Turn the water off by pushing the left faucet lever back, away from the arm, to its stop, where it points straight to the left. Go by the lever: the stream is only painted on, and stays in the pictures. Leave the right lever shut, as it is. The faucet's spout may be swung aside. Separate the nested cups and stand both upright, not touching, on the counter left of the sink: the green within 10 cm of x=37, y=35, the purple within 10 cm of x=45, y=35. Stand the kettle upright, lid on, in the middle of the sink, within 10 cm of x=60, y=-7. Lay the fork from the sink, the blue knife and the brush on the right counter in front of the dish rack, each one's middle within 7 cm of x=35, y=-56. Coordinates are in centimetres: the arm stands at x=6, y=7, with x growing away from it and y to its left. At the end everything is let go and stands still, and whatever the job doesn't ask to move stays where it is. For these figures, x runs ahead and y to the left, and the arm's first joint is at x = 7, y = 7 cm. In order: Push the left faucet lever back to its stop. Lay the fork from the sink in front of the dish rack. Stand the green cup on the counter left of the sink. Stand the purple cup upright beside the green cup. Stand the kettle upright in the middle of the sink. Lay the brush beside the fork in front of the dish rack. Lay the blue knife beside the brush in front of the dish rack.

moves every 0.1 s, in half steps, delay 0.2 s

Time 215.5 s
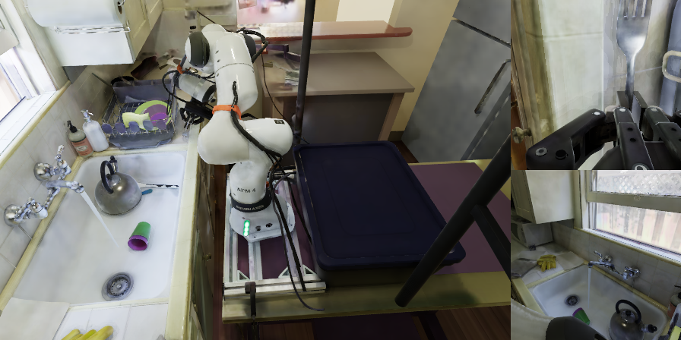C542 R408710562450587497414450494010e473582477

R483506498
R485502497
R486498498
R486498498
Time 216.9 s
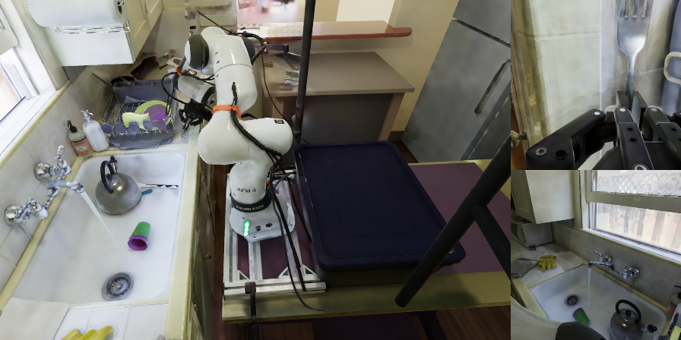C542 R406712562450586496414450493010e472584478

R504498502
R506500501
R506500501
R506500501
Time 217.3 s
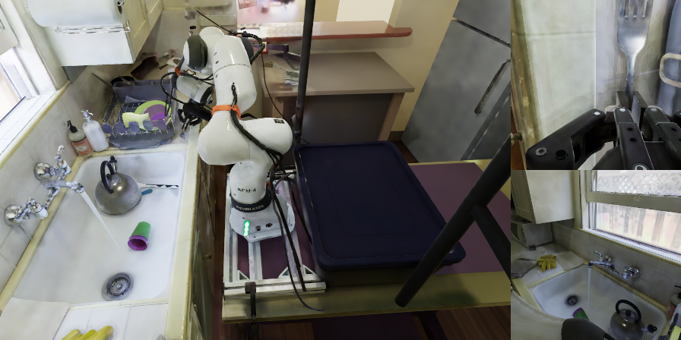C542 R405712561450586495414450492010e471584477

R506500501
R504500499
R504498499
R504498499
hold
R503498500499500498516
R503498500499500498516
R503498500500500500516
R502500499500500500507
R505502496
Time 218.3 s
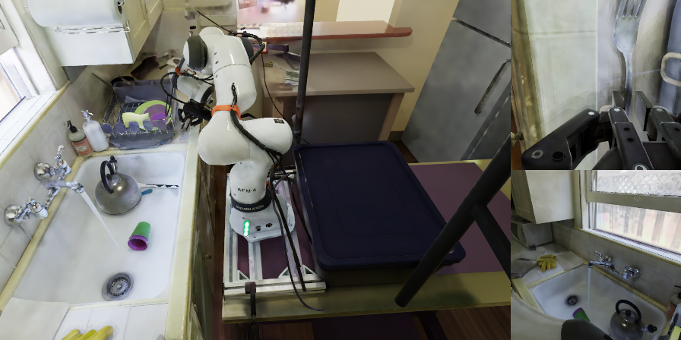C542 R405712562450586495414450492022e471584477

R505502496
R505502496
R505502496
R505502496
R505502496
R505502496
R510490497
R518478497
R535452486500502497500
R549426472501502494500
R548426441503502490500
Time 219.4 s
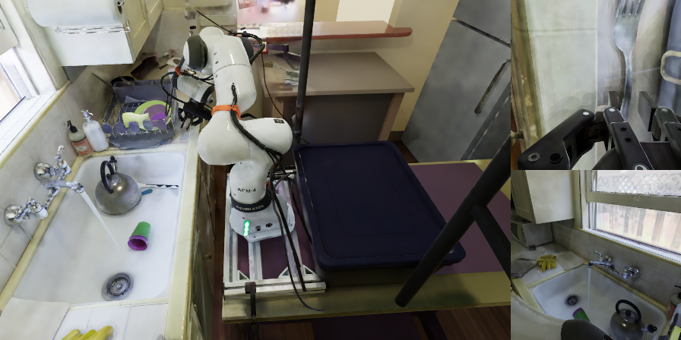C542 R406712562450587495414450492026e471583477

R541436413505502486500
R534452390507504482500
R527468406508504484500
R523476402508506484500
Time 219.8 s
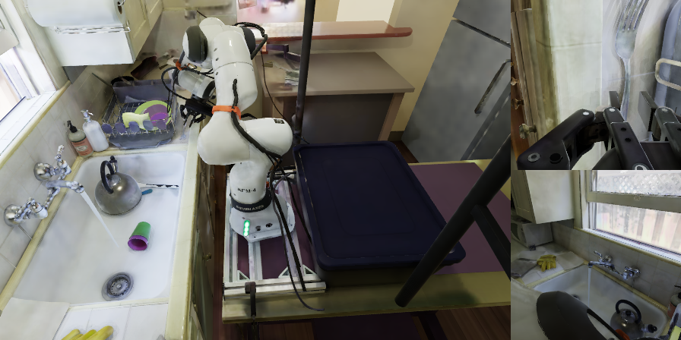C542 R411705557453588496412453492026e472575473

R523478402509508483500
R526478396511508481500
R524476416511508484500
R519474413511508484500
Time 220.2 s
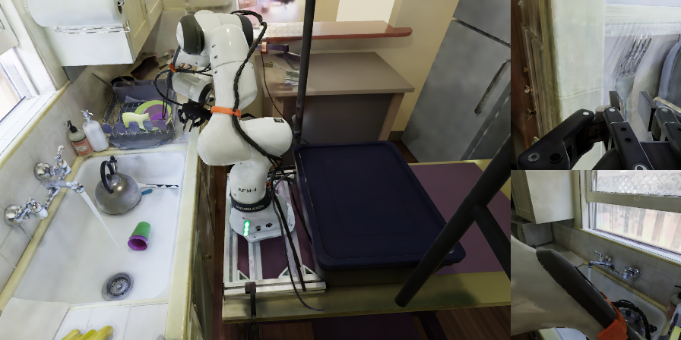C542 R413704544460592499409460491026e471566466

R516474409511508484500
R516476399511508484500
R512478417509506488500
R508478416509506488512
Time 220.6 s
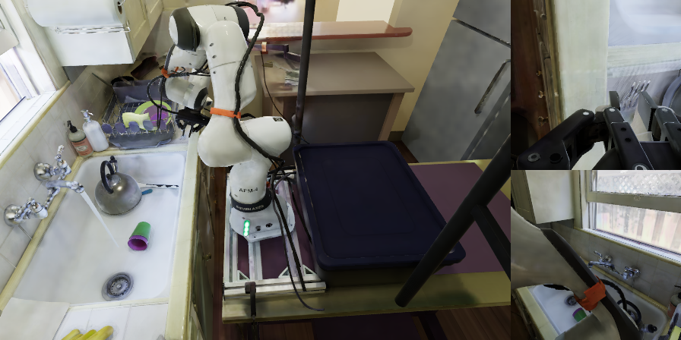C542 R415704532467594503406467492026e468560459

R505478415509506488512
R501480406510508487510
R499480423510506490500
R492480420510506490510
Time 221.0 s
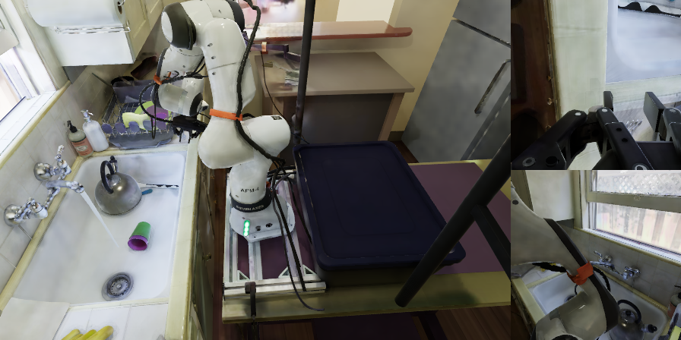C542 R415704520473596506404473492037e465555453

R491482419508506491510
R489484413508506491509
R491484429510504493500
R485484428510504493513
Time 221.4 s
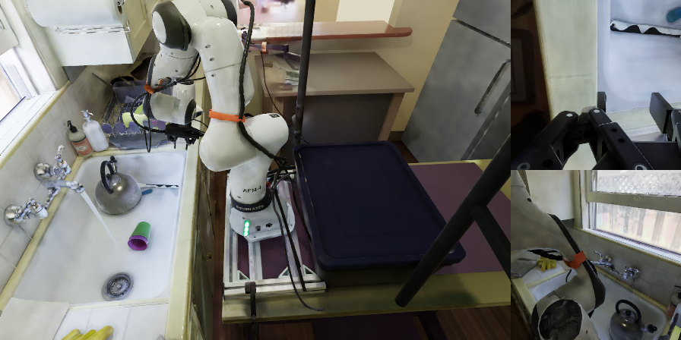C542 R412704508478597508403478493048e461553446

R481486426508504494513
R477488417508504494512
R480486435508502494506
R479488430509502495511
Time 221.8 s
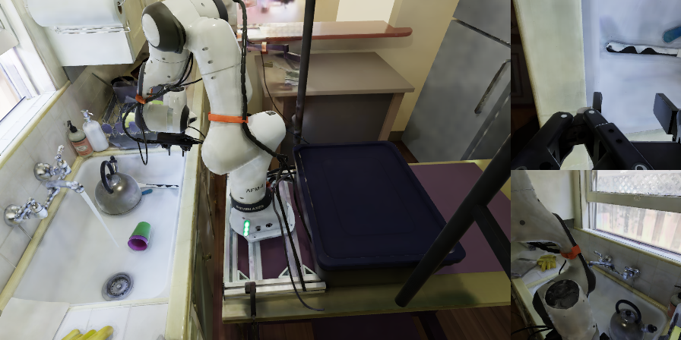C542 R409705497482598510402482494058e457551440

R476490430509502495512
R474494419509502495509
R478492436508502497500
R476496433508500497508
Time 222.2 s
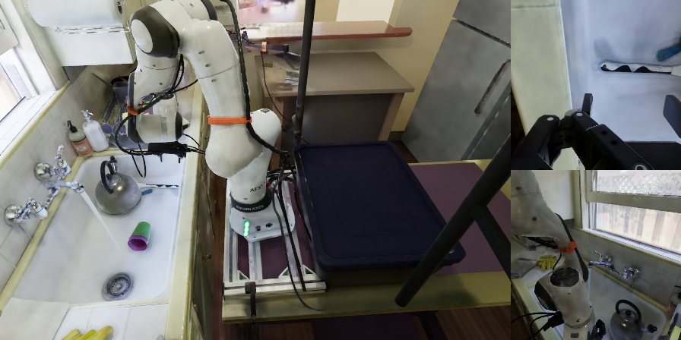C542 R406706486485598512401486495072e452551433

R475500431506500498508
R473504425508502497508
R477504440506502498500
R475512438508502497506
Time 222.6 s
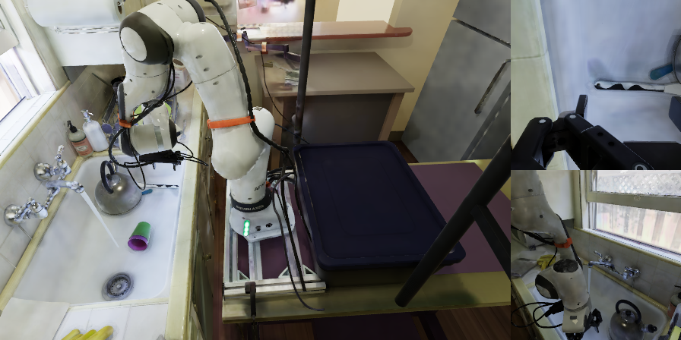C542 R402707474488598513401488495080e447551425

R476518435509502498506
R472524428509502498505
R477520444509502498500
R478524441507502500500
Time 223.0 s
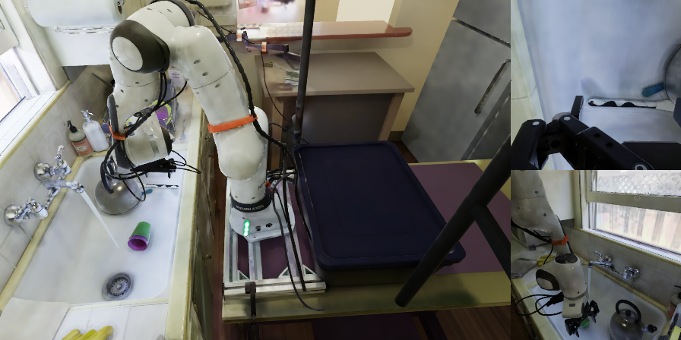C542 R398709463490599514401490495087e444552417

R475526441507504500500
R469530433507504500500
R470526448507504500500
R466530443507504500500
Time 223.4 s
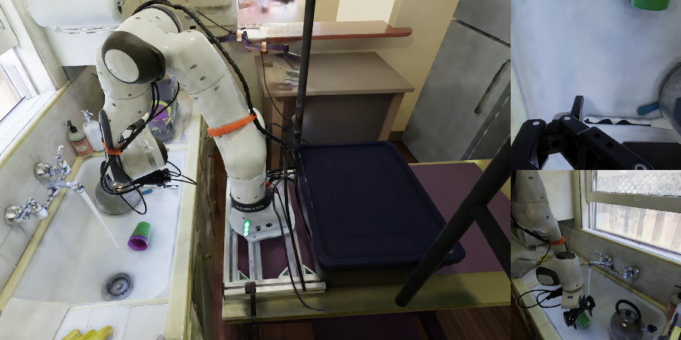C542 R395713453491599515400492495086e440554409

R465534441507504500500
R463540432506504501500
R469534446506504501500
R469536443
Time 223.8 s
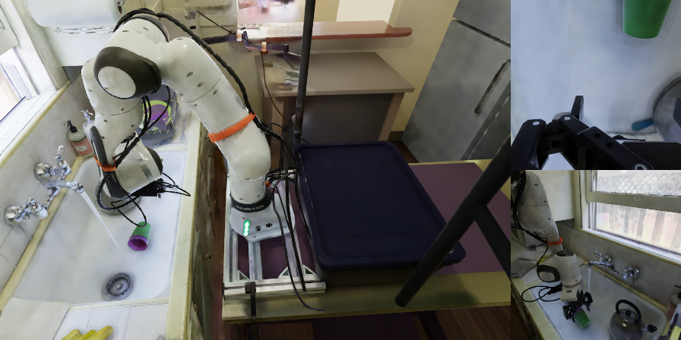C542 R391717443493598516400493495086e436558401

R467538440
R462542431504504499500
R467536444
R470546448
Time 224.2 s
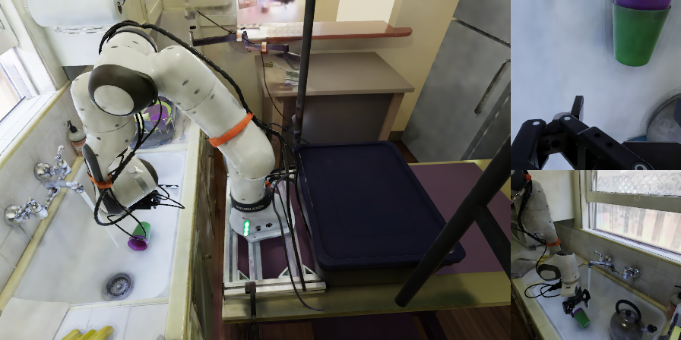C542 R388722433493598517400494495086e433562393

R472550456
R475554464
R476552465
R478544469
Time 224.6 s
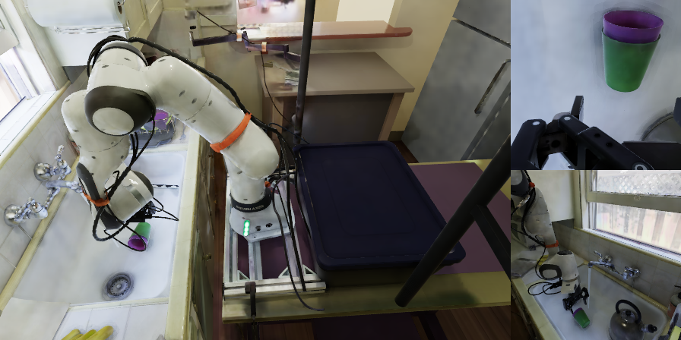C542 R385727425494598519400495495086e430568385

R482540476
R485534484
R489532489
R490528493
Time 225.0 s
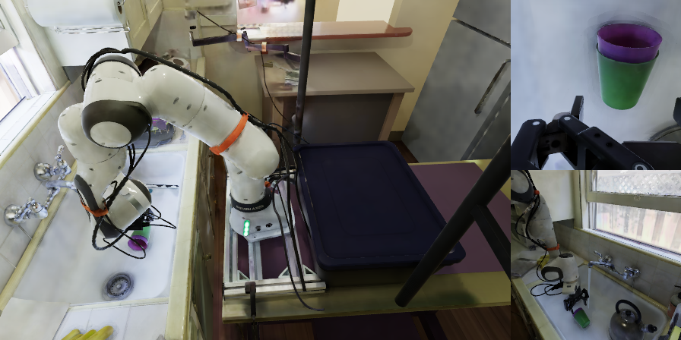C542 R383733422495598519400496495086e427573382

R488528494e484526499
R488526497e484526502
R486526498
R486520498
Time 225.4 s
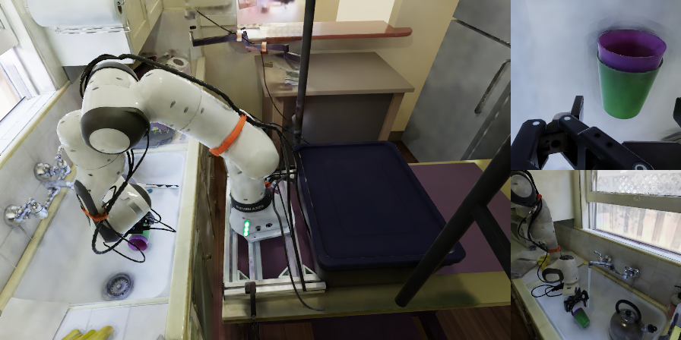C542 R383736421496598519400496497086e425576382

R487514500
R489508499
R489504499
R490504497
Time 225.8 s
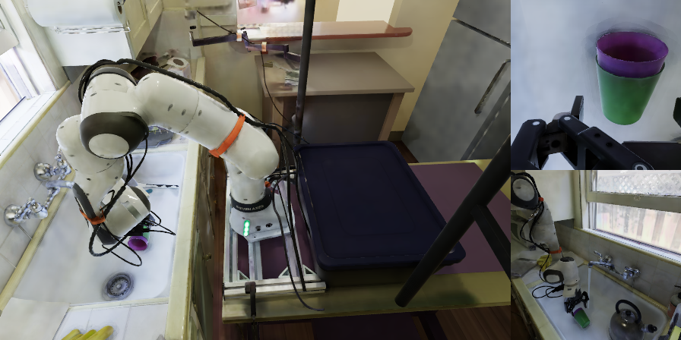C542 R382739421496598519400496497086e424579381

R490502497
R490502497
R490502497
R490502497
R490502497
R490502497
R492504499
R496504501
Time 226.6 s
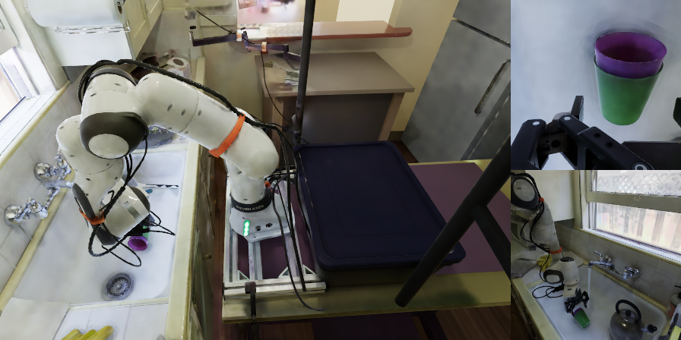C542 R382739421495598519400496497086e424579381

hold
hold
hold
hold
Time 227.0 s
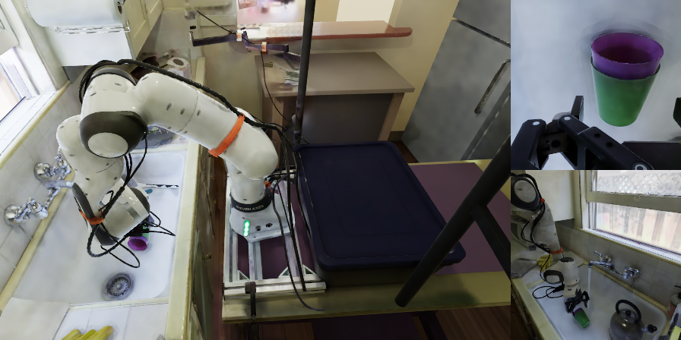C542 R381739421494598519400495497086e424579382

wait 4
R497524502e490522497
R496544505e479540506
R496546505
R495552509
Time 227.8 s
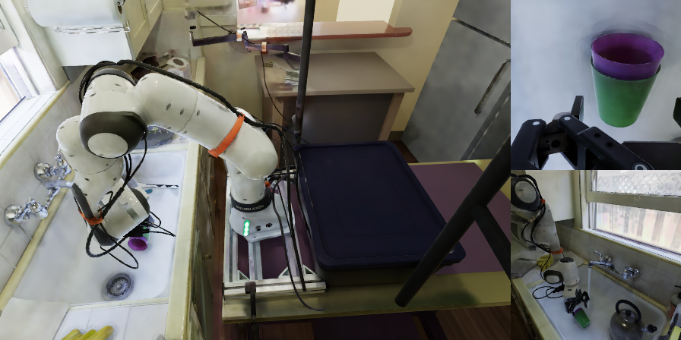C542 R381740421494598519400494497086e423580383

R494550512
R493544510
R493534508
R492528506
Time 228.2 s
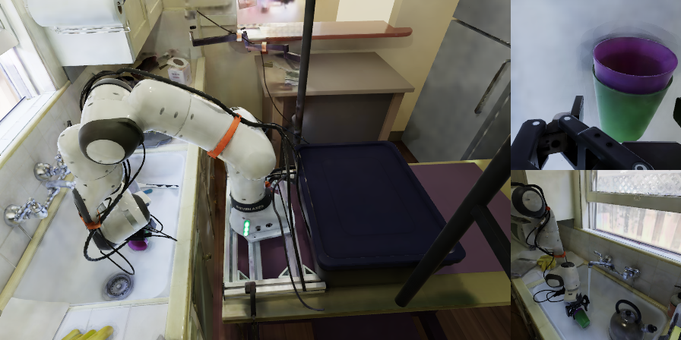C542 R381747422494598519400495497086e420586385

R492522503
R492520503
R494520502
R495520504
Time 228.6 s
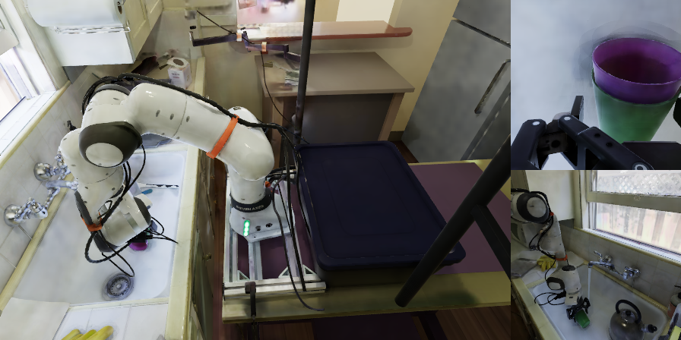C542 R381751423494598519400495497086e417590387

R495522504
R495516504
R495510504
R496504501
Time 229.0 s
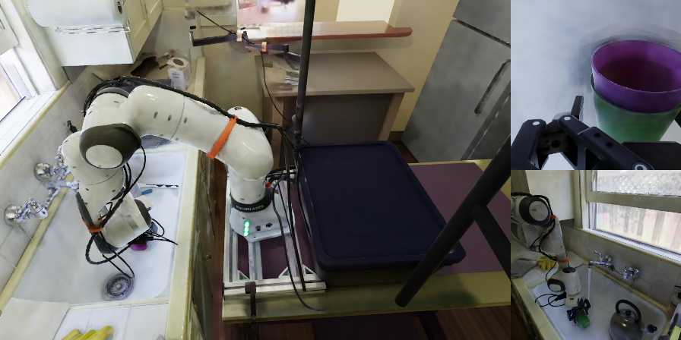C542 R381754423494598519400495497086e416593388

R496502501
hold
R497500500502498499460
R497500500502498499460
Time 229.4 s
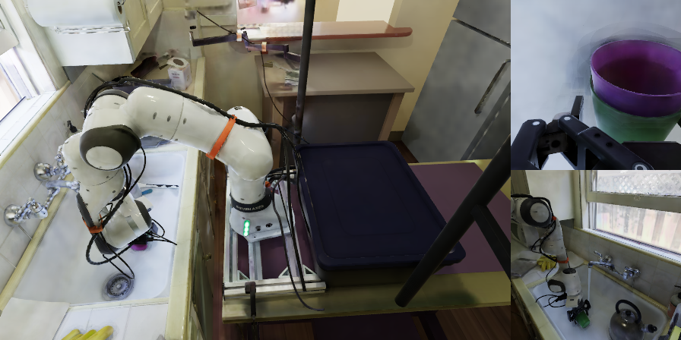C542 R381755424494598519400495497086e416594389

R497500500502498499460
R498498501502498499460
R500498500502498499460
R500500500502498499460
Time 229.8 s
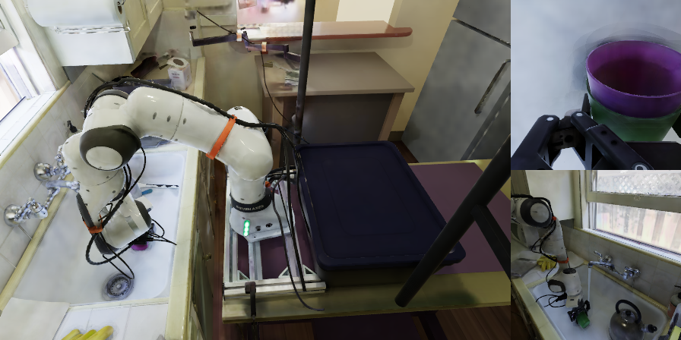C542 R380755424494598519400494497071e416594389

R500500500502498499460
hold
hold
hold
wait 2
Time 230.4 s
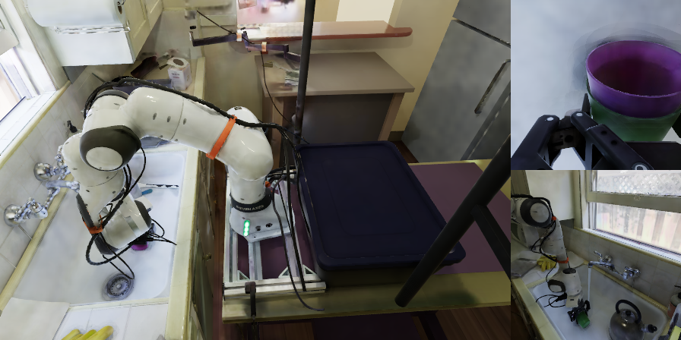C542 R380755424494598519400494497071e416594388

hold
hold
hold
hold
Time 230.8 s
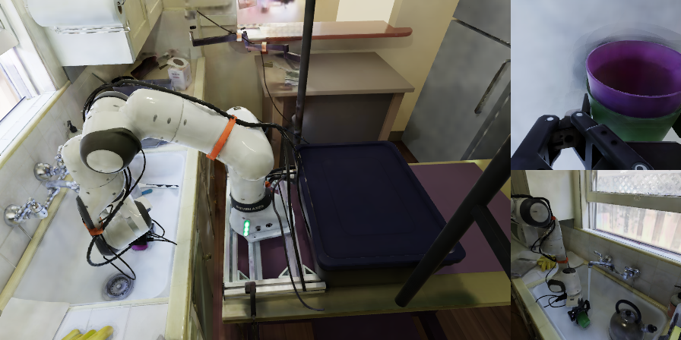C542 R380755424494598520400495495071e416595387

hold
hold
R502486499
R502472499
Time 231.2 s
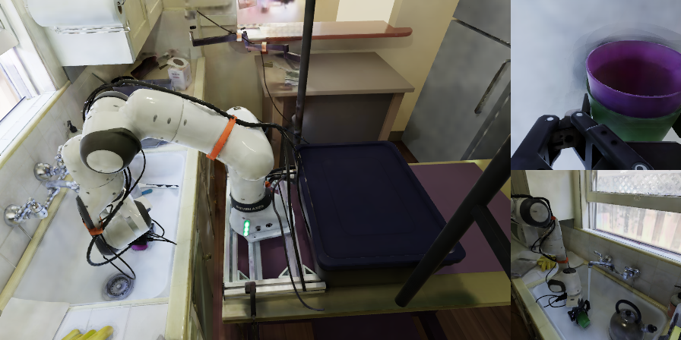C542 R380755424494598520400495496071e416594387

R502438496497500500490
R503404490
R513366467486498495490
R525342443478496491490
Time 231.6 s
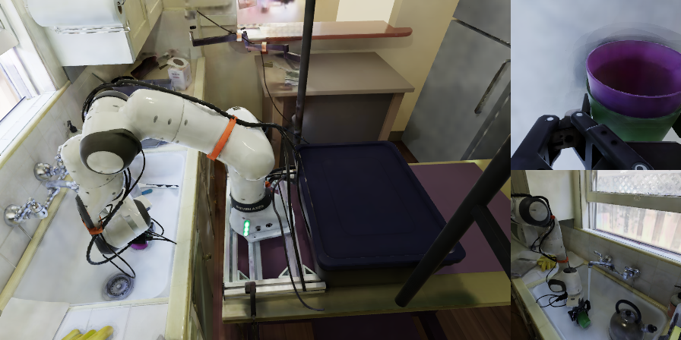C542 R380753425494598520400495497071e417592385

R528370448480496493490
R544374429470494490490
R555380415462492486490
R561376403455490484490
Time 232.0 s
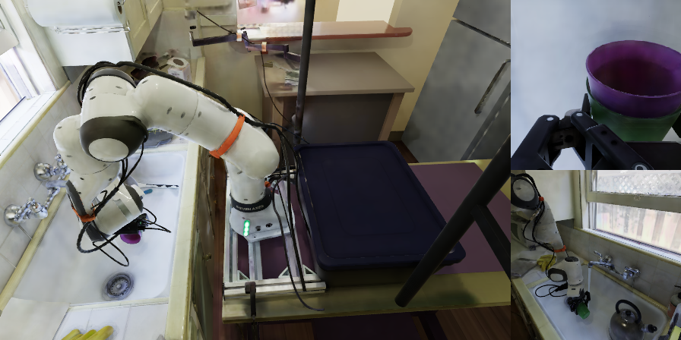C542 R379737420497599513400497495071e425578381

R561366393451490485490
R548392418464492490490
R551396413463492491490
R557402403460490490490
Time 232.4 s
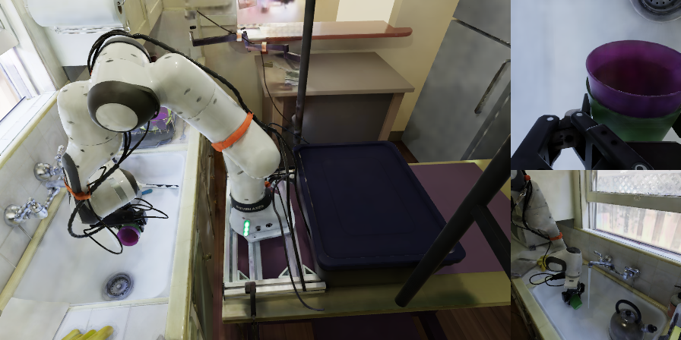C542 R385724407506600493400505491071e435563385

R559410399458490492490
R554414403460490493490
R550420411462488496490
R537438436472490499490
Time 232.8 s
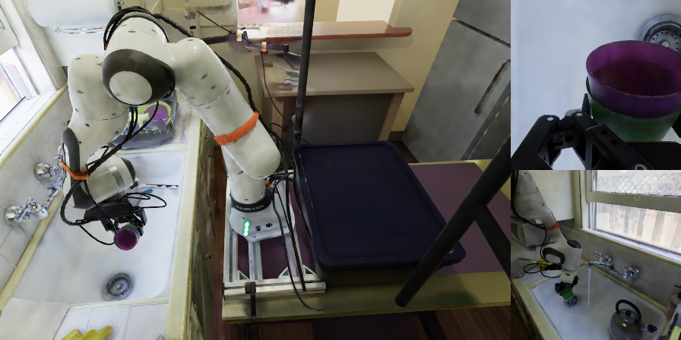C542 R392713393513596475401510488071e443553390

R534444436471492502490
R536446432468492502490
R540444421464492502490
R530452437470494503490
